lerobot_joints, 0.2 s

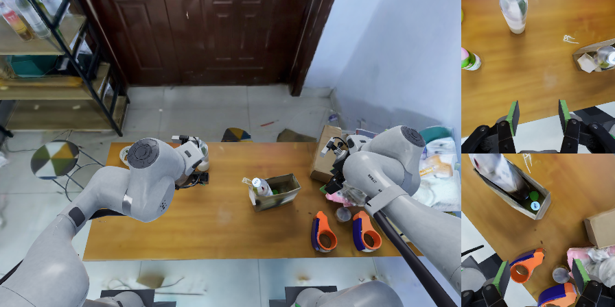R joints 22 -28 -34 -146 1 123 -61, 407 -390 265, 5 27 -96, 79 -60 -13, 88. L joints -11 -28 -21 -144 -17 133 -14, 389 79 322, 22 -19 -96, -14 -98 16, 59. Camera 64 -24 1108, 48 -2 -88, -2 -100 2
{"right_j1.pos": 21.6, "right_j2.pos": -27.6, "right_j3.pos": -33.9, "right_j4.pos": -146.0, "right_j5.pos": 1.0, "right_j6.pos": 122.9, "right_j7.pos": -60.8, "right_grip.pos": 100, "left_j1.pos": -11.2, "left_j2.pos": -27.5, "left_j3.pos": -21.1, "left_j4.pos": -143.6, "left_j5.pos": -17.1, "left_j6.pos": 132.6, "left_j7.pos": -14.0, "left_grip.pos": 67}

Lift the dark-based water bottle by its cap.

{"right_j1.pos": 26.4, "right_j2.pos": -21.5, "right_j3.pos": -39.3, "right_j4.pos": -141.4, "right_j5.pos": 6.7, "right_j6.pos": 120.1, "right_j7.pos": -71.1, "right_grip.pos": 100, "left_j1.pos": -11.9, "left_j2.pos": -19.7, "left_j3.pos": -23.5, "left_j4.pos": -137.5, "left_j5.pos": -18.3, "left_j6.pos": 133.5, "left_j7.pos": -16.7, "left_grip.pos": 67}
